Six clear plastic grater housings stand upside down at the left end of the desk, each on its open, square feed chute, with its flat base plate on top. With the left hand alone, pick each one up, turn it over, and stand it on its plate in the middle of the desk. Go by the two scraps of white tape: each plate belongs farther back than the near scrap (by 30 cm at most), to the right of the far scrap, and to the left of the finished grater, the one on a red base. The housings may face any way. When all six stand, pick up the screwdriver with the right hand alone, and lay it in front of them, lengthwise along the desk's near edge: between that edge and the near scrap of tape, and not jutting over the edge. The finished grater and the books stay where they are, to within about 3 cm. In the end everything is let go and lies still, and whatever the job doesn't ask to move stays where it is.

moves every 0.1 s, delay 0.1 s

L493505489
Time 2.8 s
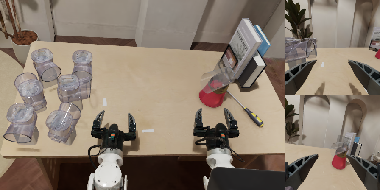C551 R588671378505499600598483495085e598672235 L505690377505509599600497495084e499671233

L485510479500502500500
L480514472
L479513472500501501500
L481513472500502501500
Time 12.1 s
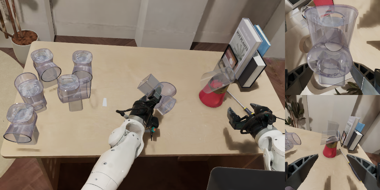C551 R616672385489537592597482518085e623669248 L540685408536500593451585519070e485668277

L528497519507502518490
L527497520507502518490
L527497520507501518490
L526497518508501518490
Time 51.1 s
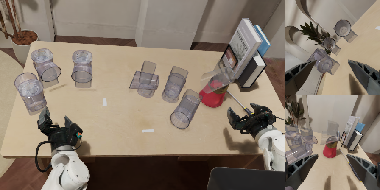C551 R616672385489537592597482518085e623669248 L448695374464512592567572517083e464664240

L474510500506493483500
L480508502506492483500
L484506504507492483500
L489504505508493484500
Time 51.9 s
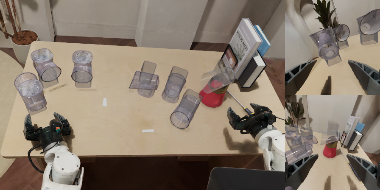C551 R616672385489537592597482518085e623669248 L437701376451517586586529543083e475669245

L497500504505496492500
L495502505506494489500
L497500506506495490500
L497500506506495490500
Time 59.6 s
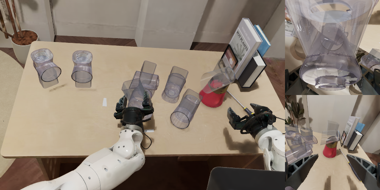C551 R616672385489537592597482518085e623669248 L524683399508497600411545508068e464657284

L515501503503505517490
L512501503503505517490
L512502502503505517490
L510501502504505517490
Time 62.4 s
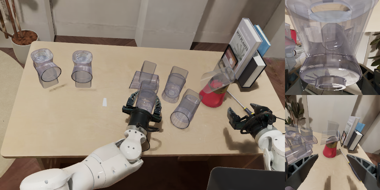C551 R616672385489537592597482518085e623669248 L534687401523492597403500523069e468656290

L500501500500500500513
L500497501
L500496501
L500497501
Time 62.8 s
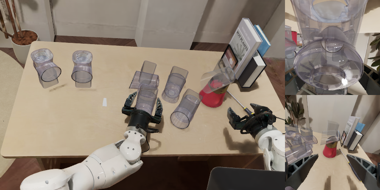C551 R616672385489537592597482518085e623669248 L533688401523493597403499523082e468656290

L500497501
L498493489
L496490477
L493482468
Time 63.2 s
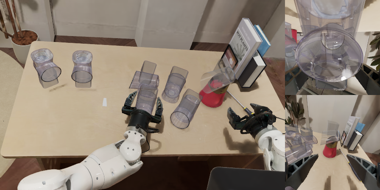C551 R616672385489537592597482518085e623669248 L532685397523491597403500523082e464655288

L494474464
L491476470497501492500
L489484477495501484500
L482489484495499482500
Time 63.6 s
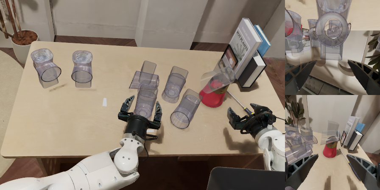C551 R616672385489537592597482518085e623669248 L528676386522493597403511523082e454651281

L479491486495499482500
L476494489495499482500
L474496491495499481500
L473498493495499481500
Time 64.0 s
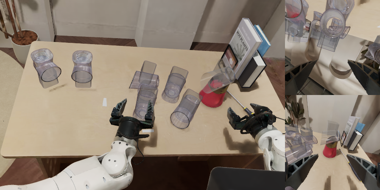C551 R616672385489537592597482518085e623669248 L519674382520495598410539520082e447647276

L473499494495498482500
L472500496496498482500e490495482
L472500497496498482500e492496480
L470502498496497482500
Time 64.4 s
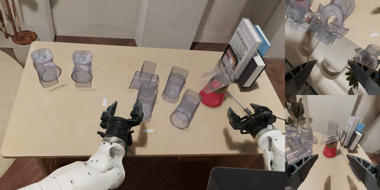C551 R616672385489537592597482518085e623669248 L509673381517498599424563514082e443644270

L472501498496498481500
L472503500496498481500
L471504501496498482500
L472506502496498482500
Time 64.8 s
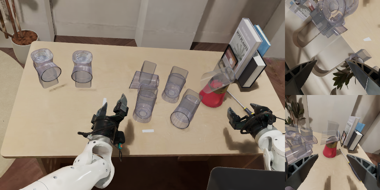C551 R616672385489537592597482518085e623669248 L498674381514500599445583508082e440643264

L471506502496497482500e499502484
L471506503496497482500e501504485
L471507503497496481500
L472508505497496481500
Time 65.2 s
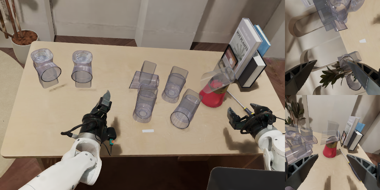C551 R616672385489537592597482518085e623669248 L487676383511503599469595501082e440643259

L474509506497497481500
L474509507497497482500
L474510507497497482500
L475510509497496481500
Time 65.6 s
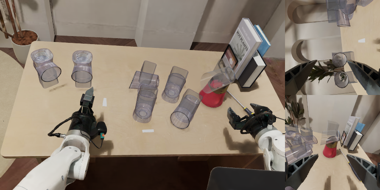C551 R616672385489537592597482518085e623669248 L477679386508506600497600495082e441645257

L475511510498496481500
L477512512498496481500
L477513513498496481500
L481513515498496481500
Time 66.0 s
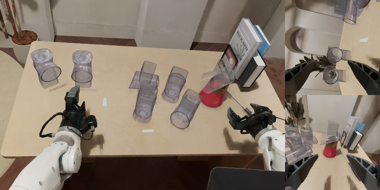C551 R616672385489537592597482518085e623669248 L469684391505508600525596491082e444649258

L482514516498496481500
L486515518498496481500
L488515520499495481500
L494515521499495481500
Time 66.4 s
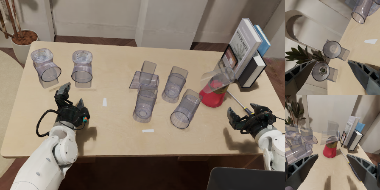C551 R616672385489537592597482518085e623669248 L463690398502510599551585490082e450654262

L497516522499495481500
L500515521499496480500
L503514519499496480500
L503510514500495481500
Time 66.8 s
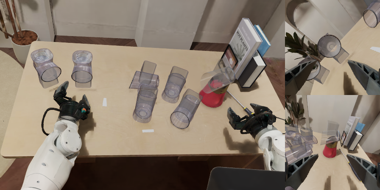C551 R616672385489537592597482518085e623669248 L463696406499513599574567492082e458659268

L504507511500495481500
L504506508499495480500
L504505508500495480500
L503505507500495481500
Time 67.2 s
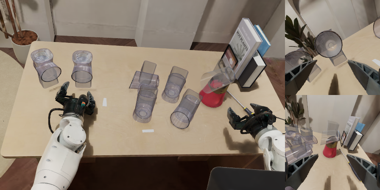C551 R616672385489537592597482518085e623669248 L465699410496515599590543497082e464663272

L504505507500495481500
L503504506500495482500
L504504506500495484500
L502503504500496488500
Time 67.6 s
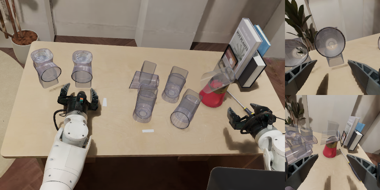C551 R616672385489537592597482518085e623669248 L467701413493517598598519504082e470665274

L503503504500497487500
L503504504500496485500
L503503504500496488500
L502502502500498495500
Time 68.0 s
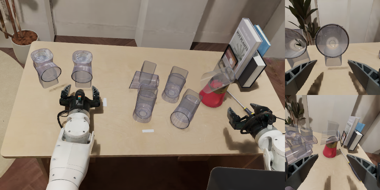C551 R616672385489537592597482518085e623669248 L468702414491519598600501509082e473666275

hold
hold
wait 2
L498501514
L496502527
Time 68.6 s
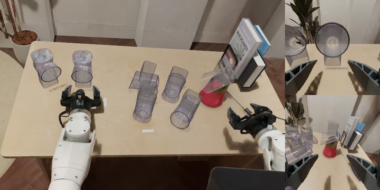C551 R616672385489537592597482518085e623669248 L467703416490520598600500510082e475665279

L497501535
L498502534
L498501529
L498501524
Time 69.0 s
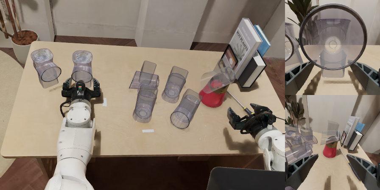C551 R616672385489537592597482518085e623669248 L467703429491519598600500509082e479660292

L499501513500500500460
L501500504500500500460
L501501500500501500460
L501501499500501500460
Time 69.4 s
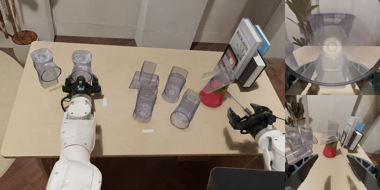C551 R616672385489537592597482518085e623669248 L466703432491519598600500509068e481656298

L500501499500500500460
L500501499499500500460
L508490499499502507490
L517478499499504515490
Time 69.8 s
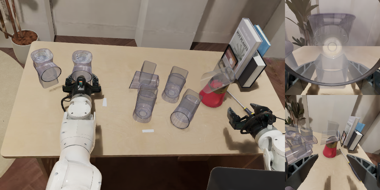C551 R616672385489537592597482518085e623669248 L467703432491520598600504509068e480657296

L527465499501506518490
L532458499501506517490
L533456499501506517490
L534454499501506517490
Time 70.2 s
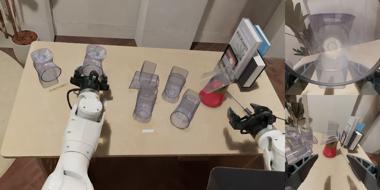C551 R616672385489537592597482518085e623669248 L478689431493518598596529501068e477660291

L520471499501503510490
L508488500502501503490
hold
hold
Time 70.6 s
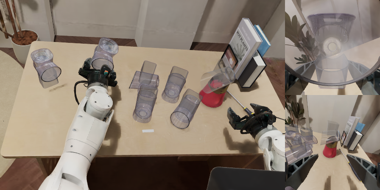C551 R616672385489537592597482518085e623669248 L483682430494516598593537499068e475660289

L500498500
L500498500
L501498500
hold
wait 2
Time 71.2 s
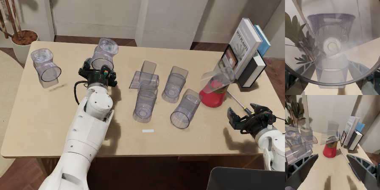C551 R616672385489537592597482518085e623669248 L483681430494516599593537500068e474659290

hold
L500500500498504524490
L500500500495508547490
L499500501494509555490
L500499501495509556490
L500500501495509556490
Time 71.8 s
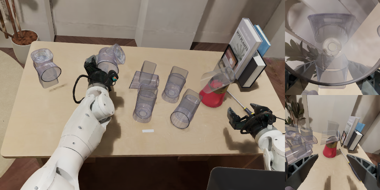C551 R616672385489537592597482518085e623669248 L483681430494516599542590488068e467654292

L499500500495509556490
L498499501495509556490
L498499501495509556490
L497498501495508556490
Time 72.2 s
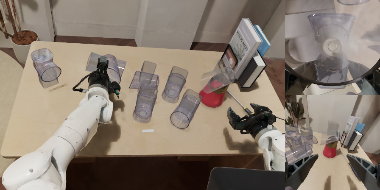C551 R616672385489537592597482518085e623669248 L484682430495516599461591483068e461645297

L496498501495508556490
L509495505500508539490
L521493509504508521490
L526496508505507515490
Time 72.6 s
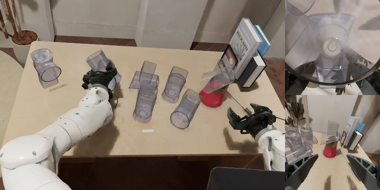C551 R616672385489537592597482518085e623669248 L488681431498513599416554491068e460638302

L523498507505506515490
L516499505506506515490
L512499504506506515490
L508500503506505515490
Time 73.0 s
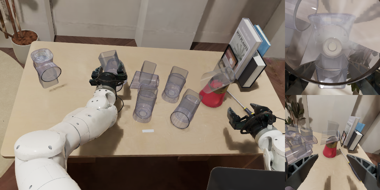C551 R616672385489537592597482518085e623669248 L496682433506506600406535504068e465638306

L508499503507505515490
L508500503507505515490
L507501503507505515490
L506502502508505514490
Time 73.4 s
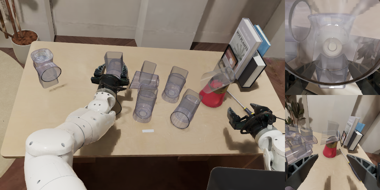C551 R616672385489537592597482518085e623669248 L500682433514498599402513514068e470640308

L505503502508504514490
L502507501504502509490
L500507501501500503490
L498506502
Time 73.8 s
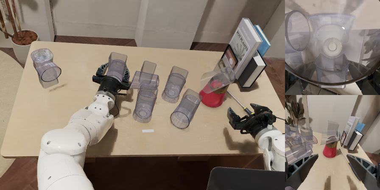C551 R616672385489537592597482518085e623669248 L502685434519494598402500519068e476642309

L498506502
L498505501
L497503501
L498500501e507505499
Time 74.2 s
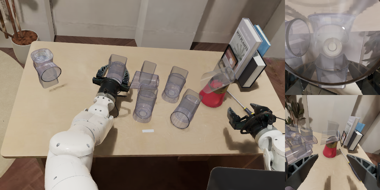C551 R616672385489537592597482518085e623669248 L502687434519494598402500519068e479643309

L497499501
L497499501
L498499500
L498499500
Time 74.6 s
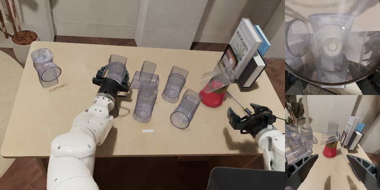C551 R616672385489537592597482518085e623669248 L502687434519493598402500519068e480644309

L498499500
L498499500
hold
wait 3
L500499500501500500515
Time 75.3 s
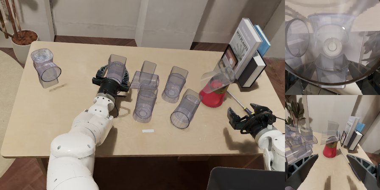C551 R616672385489537592597482518085e623669248 L501687434518493598402500518068e480644309

L500499500501500500515
L501501500500500500513
L501501500
hold
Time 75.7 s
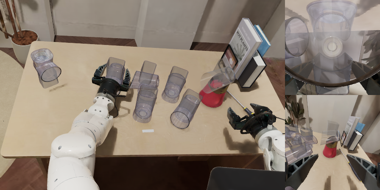C551 R616672385489537592597482518085e623669248 L501687434518492598402500518082e478644308

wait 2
L498496488
L496492476
L495480468
L498469466
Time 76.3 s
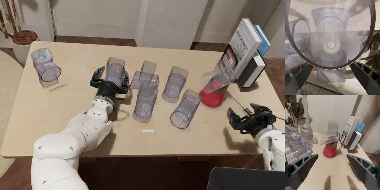C551 R616672385489537592597482518085e623669248 L499684426517493598401500517082e467641305

L496473474498500492500
L495482482497499485500
L494487484497498482500
L491489483496497482500
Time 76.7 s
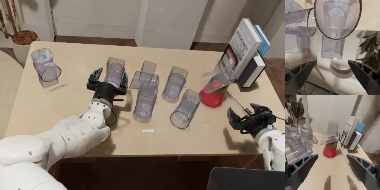C551 R616672385489537592597482518085e623669248 L497676418514494599403517515082e453635298

L489491483496497482500e484502479
L488491484497497482500e486504479
L485495484497496482500
L485495484498496483500
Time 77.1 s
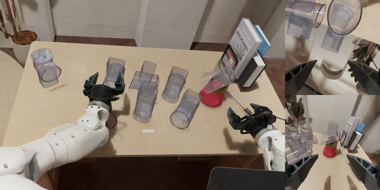C551 R616672385489537592597482518085e623669248 L492673412508498600410542508082e447635291

L485497484498496483500
L485498485498496482500
L484499486499496482500
L483499486499496482500e494507480
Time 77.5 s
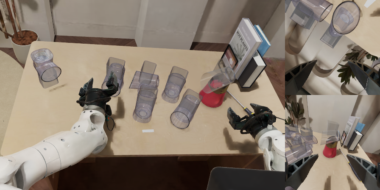C551 R616672385489537592597482518085e623669248 L486672406503500600424564502082e443636285

L482501486499495483500e495508479
L481502487499495482500
L481504488500495482500
L480504489500495483500
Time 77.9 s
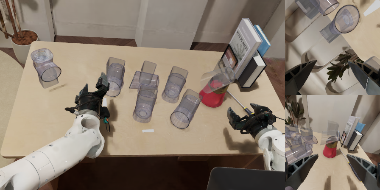C551 R616672385489537592597482518085e623669248 L479674401496503600443582496082e441638278

L480506490500495483500
L480505492500495483500
L481507493500494482500
L481507494501494482500e503511485
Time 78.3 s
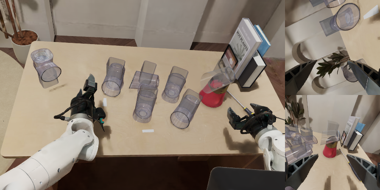C551 R616672385489537592597482518085e623669248 L471676398490506599467594491082e441640272

L482508495501495483500e505513485
L479510496501494483500
L479510497501493482500
L480511499502494482500
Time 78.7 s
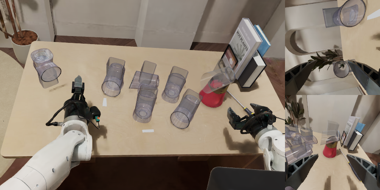C551 R616672385489537592597482518085e623669248 L464680397484509598493599490082e443645268

L481511501502494483500
L480513501502493483500
L482512503503493483500
L482513504503493483500
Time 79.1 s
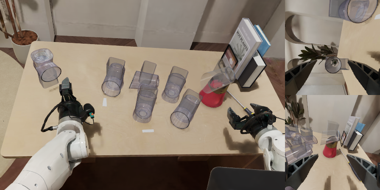C551 R616672385489537592597482518085e623669248 L457685398478511597519598493082e446649266

L482512506503493482500
L483512507503493482500
L483512508504493483500
L484512509504493483500
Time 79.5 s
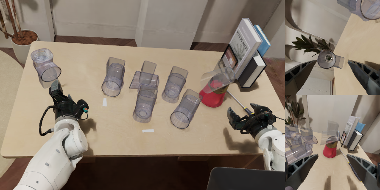C551 R616672385489537592597482518085e623669248 L451691400473514595544590499082e451654267

L485512510504492483500
L486510510505492483500
L489508509505492483500
L490507508505492483500
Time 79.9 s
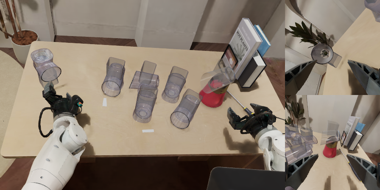C551 R616672385489537592597482518085e623669248 L446696404467517593565576509082e458659270

L492505508506492483500
L493505506505492484500
L494503505506492484500
L494502505506492483500
